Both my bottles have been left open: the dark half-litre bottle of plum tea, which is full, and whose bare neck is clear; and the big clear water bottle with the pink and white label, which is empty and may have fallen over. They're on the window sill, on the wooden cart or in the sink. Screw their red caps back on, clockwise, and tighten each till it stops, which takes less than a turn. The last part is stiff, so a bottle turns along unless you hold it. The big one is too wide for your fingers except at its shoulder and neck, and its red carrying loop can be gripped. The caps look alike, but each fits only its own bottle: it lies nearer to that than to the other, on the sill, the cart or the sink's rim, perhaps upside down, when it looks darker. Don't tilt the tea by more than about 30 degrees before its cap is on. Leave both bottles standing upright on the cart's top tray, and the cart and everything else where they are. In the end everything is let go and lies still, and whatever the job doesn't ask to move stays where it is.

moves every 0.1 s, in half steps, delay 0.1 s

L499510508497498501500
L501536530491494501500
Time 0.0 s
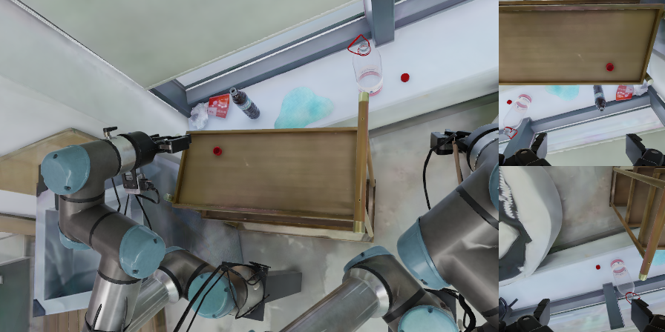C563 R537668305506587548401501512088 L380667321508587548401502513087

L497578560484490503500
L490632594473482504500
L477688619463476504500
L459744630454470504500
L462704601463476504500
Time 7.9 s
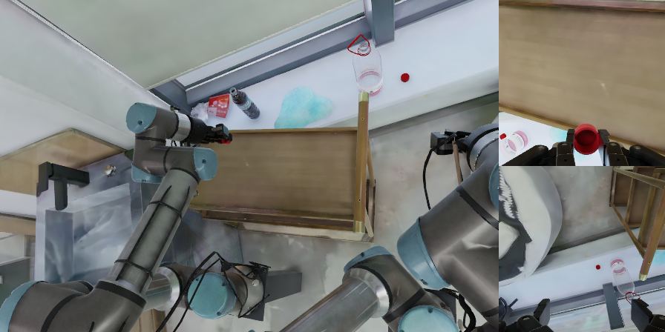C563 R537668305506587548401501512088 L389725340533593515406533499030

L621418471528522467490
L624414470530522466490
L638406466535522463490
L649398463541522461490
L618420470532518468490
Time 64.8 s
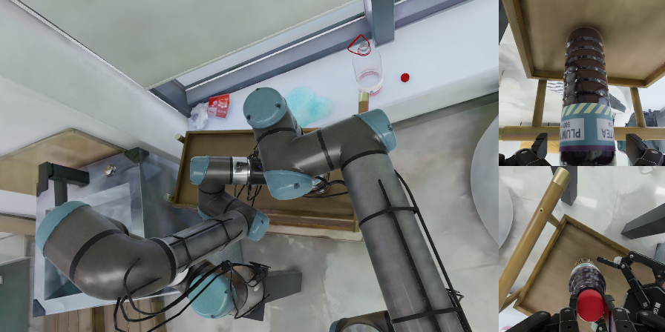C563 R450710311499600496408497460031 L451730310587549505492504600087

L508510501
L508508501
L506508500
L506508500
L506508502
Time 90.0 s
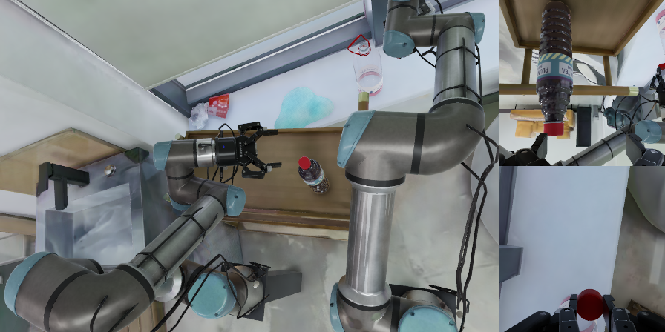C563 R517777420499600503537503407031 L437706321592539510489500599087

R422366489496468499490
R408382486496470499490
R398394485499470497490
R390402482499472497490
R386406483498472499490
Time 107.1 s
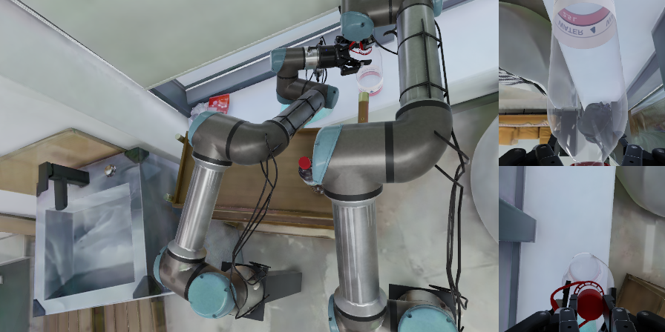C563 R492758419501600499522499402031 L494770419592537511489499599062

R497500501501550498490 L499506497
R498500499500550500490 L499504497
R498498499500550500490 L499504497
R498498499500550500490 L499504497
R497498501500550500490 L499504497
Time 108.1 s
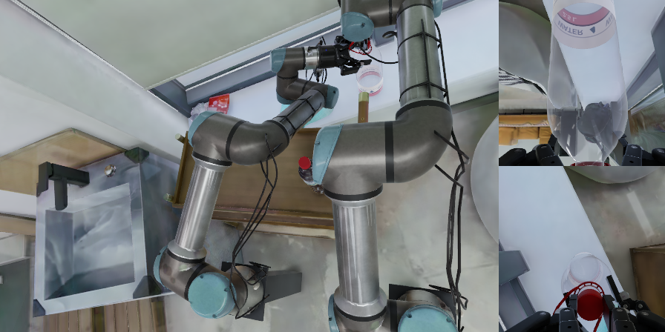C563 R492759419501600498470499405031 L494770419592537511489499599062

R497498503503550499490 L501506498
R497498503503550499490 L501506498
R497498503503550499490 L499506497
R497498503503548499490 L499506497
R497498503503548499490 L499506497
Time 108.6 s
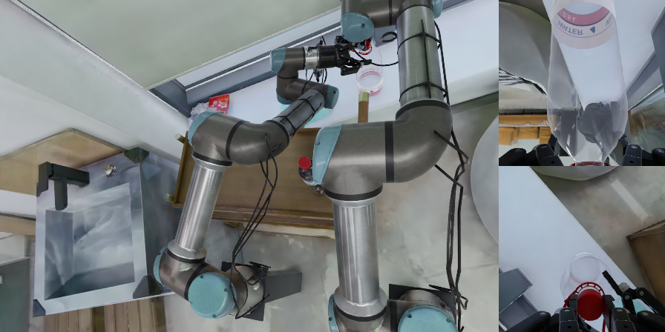C563 R492759419501600498446499416031 L494770419592537511489499599062

R497498503503548499490 L499506497
R497498503503550499490 L499506497
R499498504503550499490 L498506499
R499498504502550501490 L498506499
R498500506502550501490 L499506497
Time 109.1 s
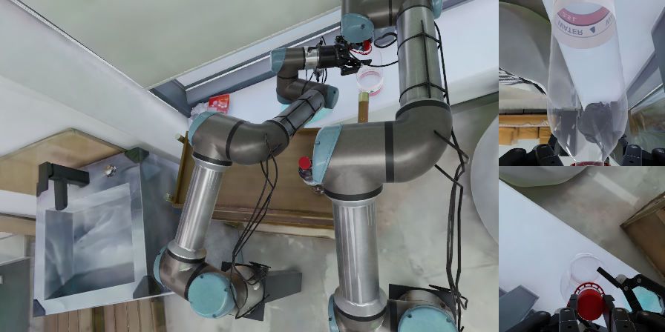C563 R492760419501600499426500433031 L494770419592537511489499599062

R498500506502550501490 L499506497
R498500506501550498490 L499506497
R499500504501550498490 L499506497
R499498504501550498490 L499506497
R499498504501550498490 L499506497
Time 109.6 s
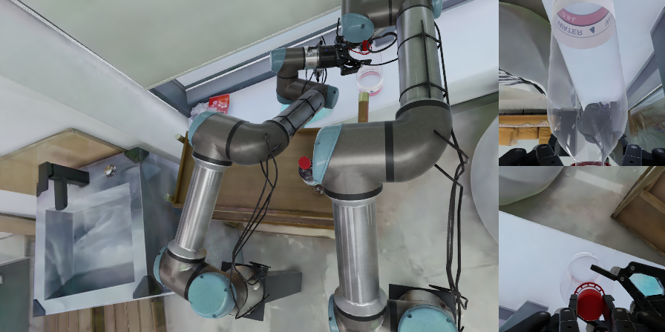C563 R492760419500600498411500454031 L494770419592537511488498599062

R499498504503550499490 L499506497
R499498504503550499490 L499506497
R499498504503550499490 L499506497
R499498504503550499490 L499506497
R499496504503550499490 L499504496
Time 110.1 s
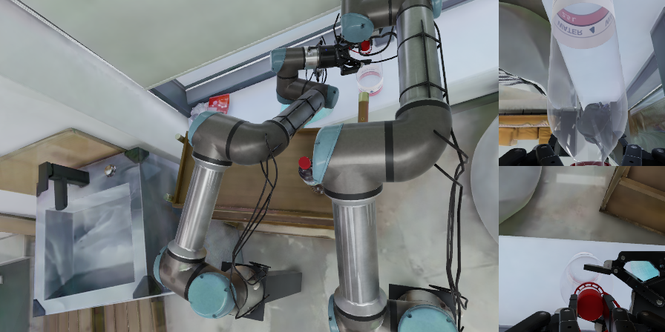C563 R492760419501600498402500479031 L494770419592537511488499599062

R499496504503548499490 L499504496
R499496504503548499490 L499504496
R499496502501548498490 L499506496
R499494502501550498490 L499506496
R501494503501550498490 L499506497
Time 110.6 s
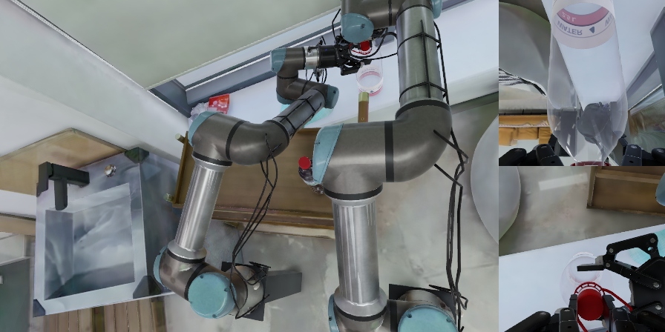C563 R492760419501600498400501504031 L494770419592537511488498599062

R501494503503550499490 L499506497
R501496504503550499490 L499506497
R501496504503550499490 L499506497
R501496504503550499490 L499506497
R501496504503550499490 L499506497
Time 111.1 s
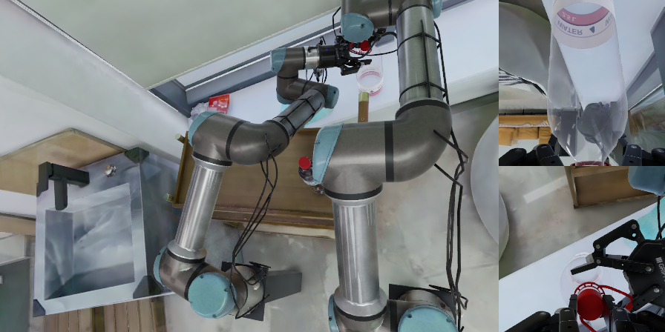C563 R492760419501600498405501530031 L494770419592537511489498599062

R500500500500500500490 L499506497
R500500500500500500490 L499506497
R499500497500492500490 L499506497
L499506497
L499506497
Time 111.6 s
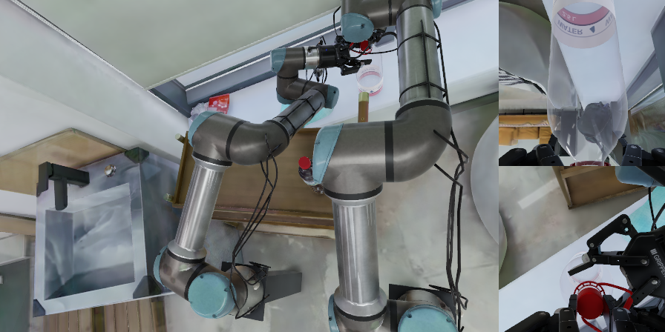C563 R492760419501600499407501535032 L494770419592537511489499599061

L499506497
L499506497
L499506497
R499498497500502500490 L498506499
R501498498500506500490 L498506499
R500496500500510500490 L498506499
R500496500500514500490 L498506499
R500496500500518500490 L498506499
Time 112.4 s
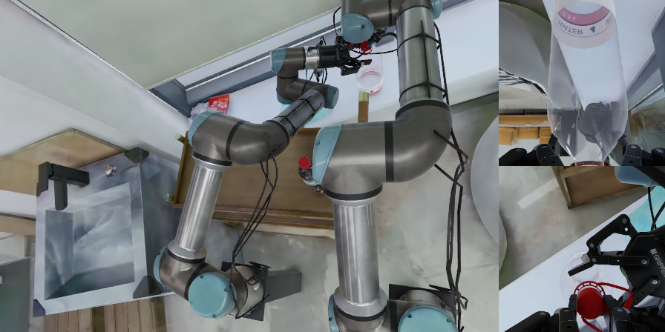C563 R492760419501600499407501538031 L494770419592537511489499599061

R500496500500520500490 L498506499
R500500500500500500490 L498506499
R500500500500500500490 L498506499
R500498500 L498506499
R500496500 L498506499
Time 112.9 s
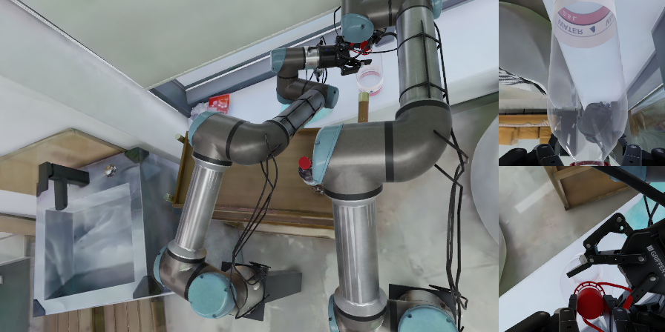C563 R492760419501600499409501542032 L494770419592537511489499599061

R500496500 L498506499
R500496500 L498506499
R500496500 L498506499497498501526
L498506499497498501526
L498506499497498501526
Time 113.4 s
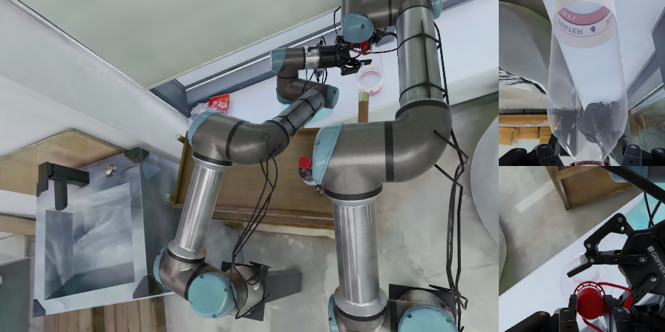C563 R492760419501600499409501541032 L494770419592537511489499599061

L498506499497498501526
L498504499497500501521
L498502499500500500507
hold
hold
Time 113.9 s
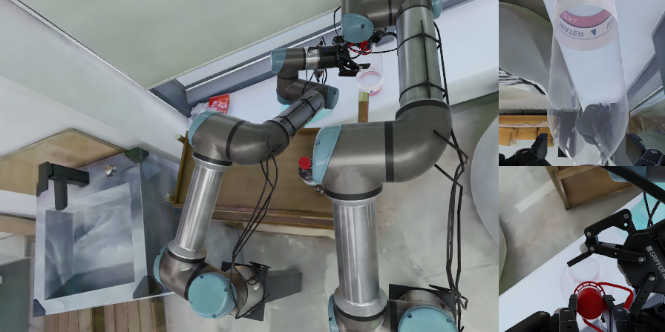C563 R492760419501600499409501541032 L494771419592537511488499599087

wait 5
L488498498
L478498497
L466496495
L460492495
L465490497
L463488496
L463486496
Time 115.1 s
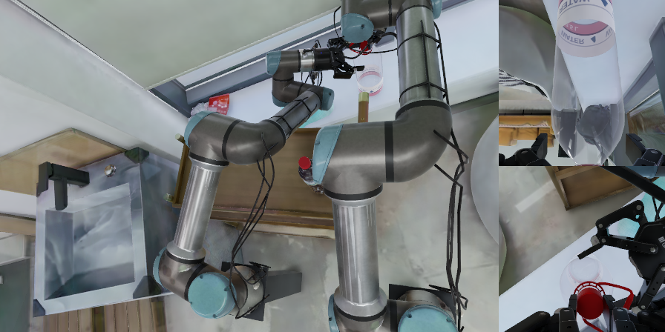C563 R492760419501600499409501541032 L489772418592537511488500599087

L460486495
L458484494
L463486496
L453466489
L441444482
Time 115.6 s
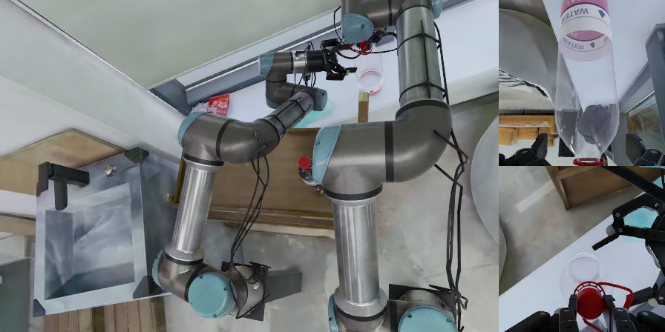C563 R492760419501600499409501541032 L483770417592537511488500599087

L424420470
L411402462499498502500
L398390447499494504500
L389382435498490506500
L381376427498486506500
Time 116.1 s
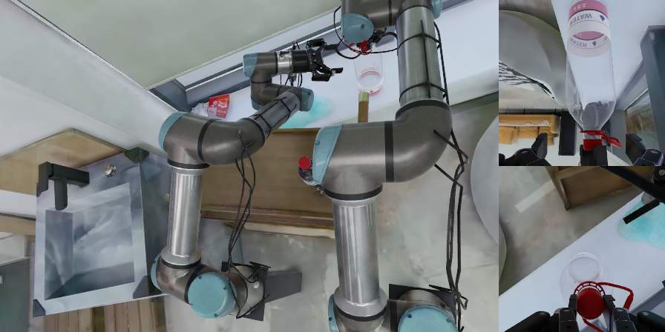C563 R492760419501600499409501541032 L470758412592538512487500599087

L408404442499488504500
L405404439499488504500
L403400436499488504500
L393390430498486506500
L382382423498486506500
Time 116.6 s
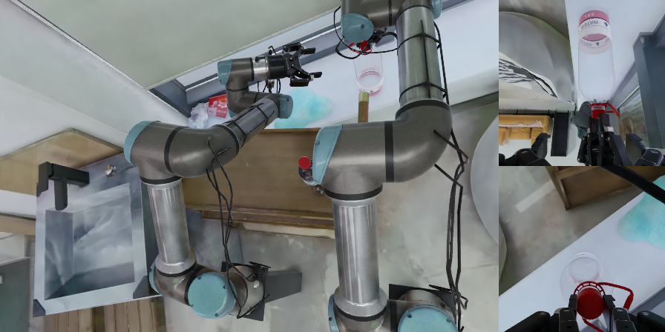C563 R492760419501600499409501541032 L455742402590540518480501598087

L408408440498488506500
L405406437498488506500
L401404435498488506500
L391392430498486506500
L382384423498484506500
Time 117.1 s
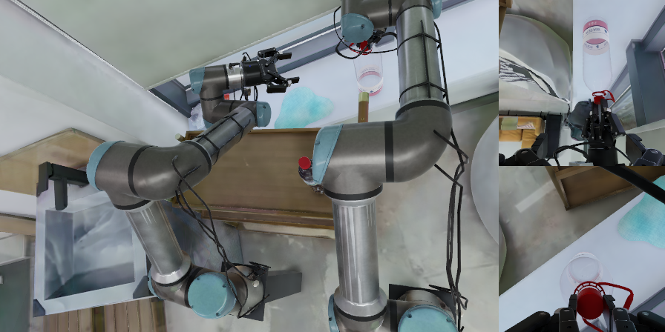C563 R492760419501600499409501541032 L439727392587543523474501596087

L408408440499488504500
L407406437499488504500
L403404436499488504500
L393394428499486504500
L382384423499484504500
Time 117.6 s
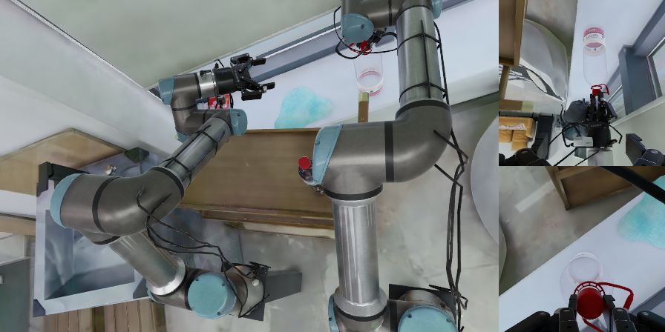C563 R492760419501600499409501541032 L424712382584545529467501594087

L409410438501488504500
L405406437501488504500
L402404433499488504500
L391394428498486506500
L382384423498484506500
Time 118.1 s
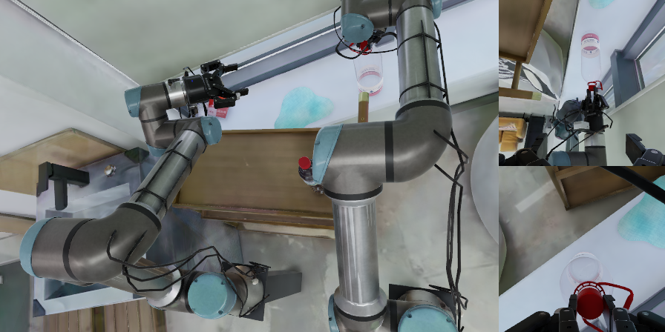C563 R492760419501600499409501541032 L408698373581547534461501592087

L409410438499488504500
L406406435499488504500
L402404433499486504500
L392394426499486504500
L414412442501488503500
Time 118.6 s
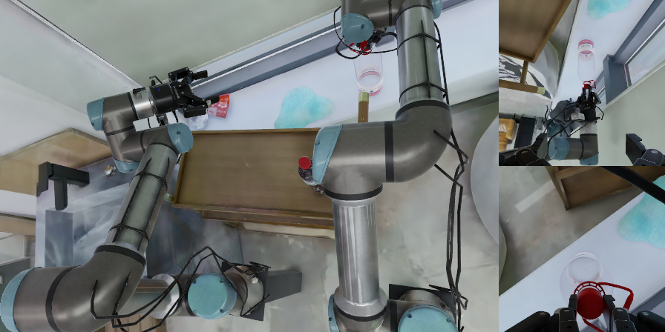C563 R492760419501600499409501541032 L393683363577549539454501589087

L440436459501492503500
L466460476
L485478489
L494486494
L497492497
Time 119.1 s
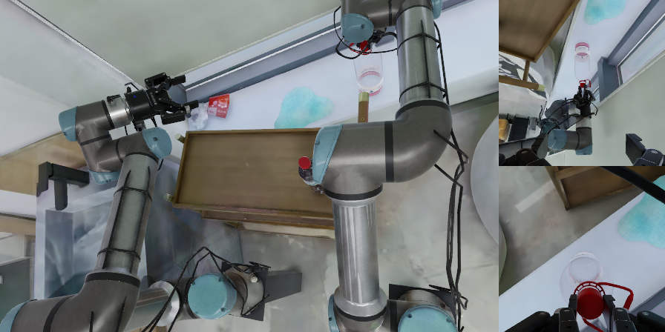C563 R492760419501600499409501541032 L385676358576550542451500587087

L499494497
hold
hold
hold
hold
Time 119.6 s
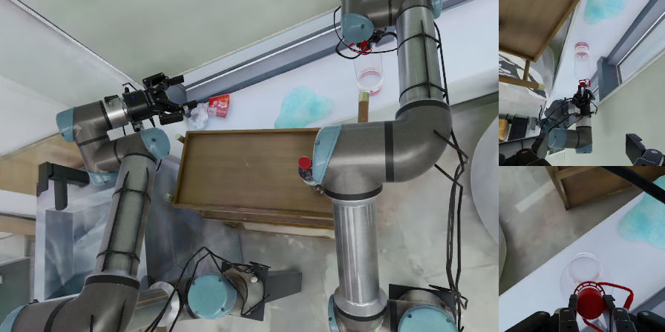C563 R492760419501600498409501541032 L385675357575550543451500587087

hold
R499454497
R499410496
R498366493
R498332493
R492322487
R492360487
R487360481
